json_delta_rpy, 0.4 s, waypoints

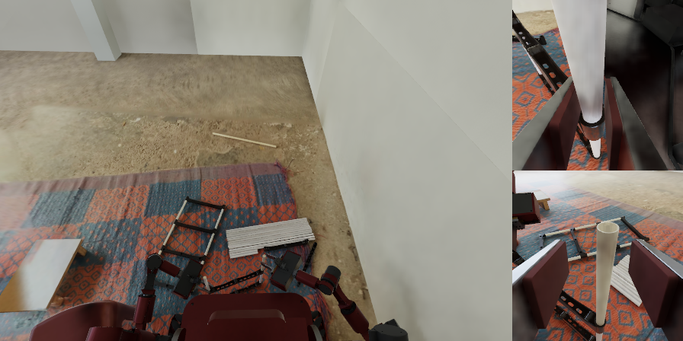R 398 -90 369, 54 77 -34, 82 -57 0, 41. L 317 189 239, -30 -82 -48, -94 34 -1, 16. Camera -50 1 1460, 68 -4 -73, -3 -100 3

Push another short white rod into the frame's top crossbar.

{"right": {"position": {"x": -18.1, "y": -34.6, "z": 19.2}, "rotation": {"roll": -1.0, "pitch": 3.2, "yaw": -2.6}}, "left": {"position": {"x": 0.4, "y": 0.2, "z": 4.1}, "rotation": {"roll": 0.7, "pitch": -0.2, "yaw": 0.0}, "grip": 0.18}}
